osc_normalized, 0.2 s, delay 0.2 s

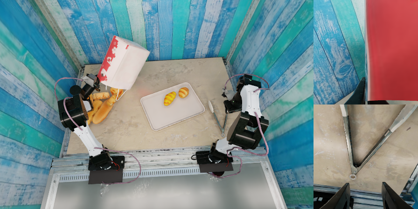R 219 -404 136, -1 0 -100, 22 -98 -1, 34. L 479 333 207, 81 -58 14, -53 -80 -29, 3. Camera -190 11 980, 49 -1 -87, -5 -100 -2

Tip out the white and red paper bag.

[0.000, 0.000, 0.000, 0.000, 0.000, 0.000, 0.26, 0.077, -0.115, 0.003, -0.013, 0.000, -0.069, 1.00]
